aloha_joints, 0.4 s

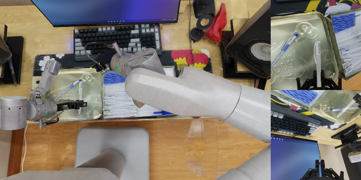R joints 85 59 -88 -126 -66 -36 28, 400 -56 234, 45 54 -72, -66 74 14, 4. L joints -58 57 90 -129 -127 15 51, 290 56 57, 25 -40 -88, -20 -91 36, 8. Camera 164 -166 768, 23 0 -97, -2 -100 -1
[-1.005, 0.996, 1.576, -2.244, -2.219, 0.259, 0.897, 0.12, 1.479, 1.032, -1.542, -2.191, -1.157, -0.634, 0.489, 0.06]

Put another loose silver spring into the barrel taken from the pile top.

[-0.934, 1.079, 1.590, -2.299, -2.102, 0.142, 0.791, 0.00, 1.461, 0.943, -1.556, -2.190, -1.129, -0.589, 0.572, 0.00]
